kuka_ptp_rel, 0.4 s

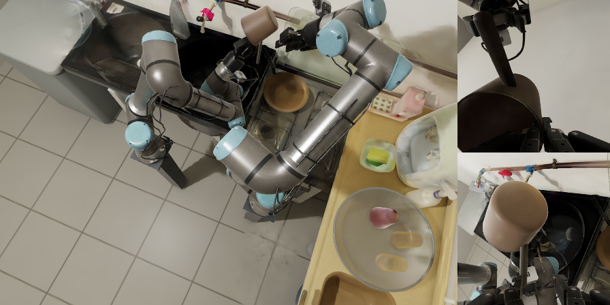R joints 71 -97 65 -44 -53 131, 406 -140 575, 2 62 -78, 42 -71 -56, 44. L joints 35 -63 116 -276 -75 -79, 481 -26 494, 62 -43 66, 52 -41 -75, 6. Camera -233 -225 1369, 27 12 -96, 41 -91 0

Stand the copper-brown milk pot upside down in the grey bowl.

R: PTP_REL {A1 0.05, A2 0.03, A3 -0.05, A4 -0.01, A5 0.01, A6 0.06}
R: GRIP(43.8)
L: PTP_REL {A1 0.05, A2 0.89, A3 -1.41, A4 -0.38, A5 -0.77, A6 -0.06}
L: GRIP(0.2)
